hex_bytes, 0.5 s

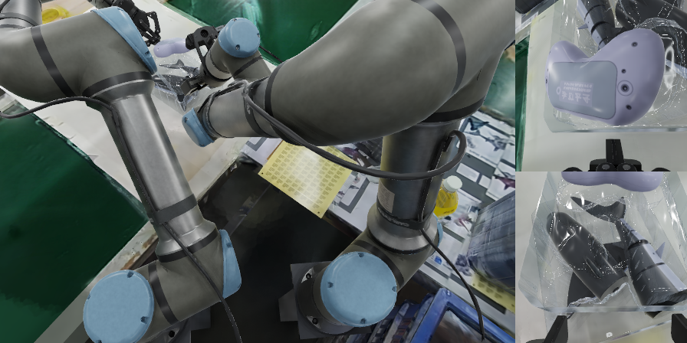R -135 689 610, -38 85 37, 80 10 60, 88. L -277 711 792, 68 72 -15, -65 49 -59, 0. Camera 776, 3 90 44, 100 -3 0

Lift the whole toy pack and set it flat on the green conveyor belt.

833805816800800800000832803821800800800FFD
